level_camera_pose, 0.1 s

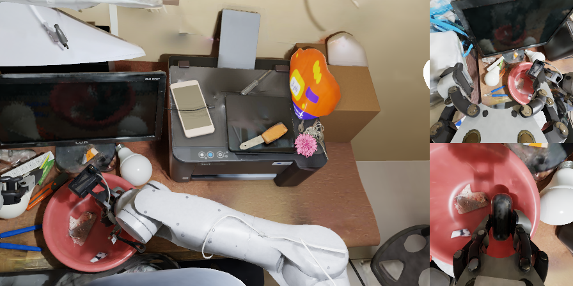R -88 978 310, -36 88 30, 58 -4 81, 39. L -263 732 297, 6 56 82, 100 1 -7, 121. Camera 1037, 15 88 45, 99 -16 0
R478744328464588530558496581039 L434683324506556582600501493121

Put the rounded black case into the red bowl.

R478746327464588531558496581000
